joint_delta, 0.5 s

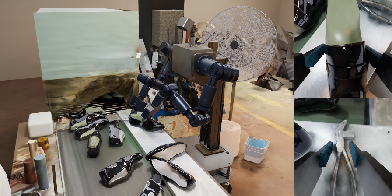R joints 129 -110 -115 -73 -11 89 25, 446 -64 17, 50 5 -87, 9 -100 -1, 34. L joints -105 -92 151 -114 -7 93 -12, 392 95 48, 29 -41 -86, -81 -58 0, 74. Camera 948 1678 836, -32 -88 -34, -94 34 0

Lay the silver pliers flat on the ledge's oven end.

R501500500502499499501466 L500499500500500500500455
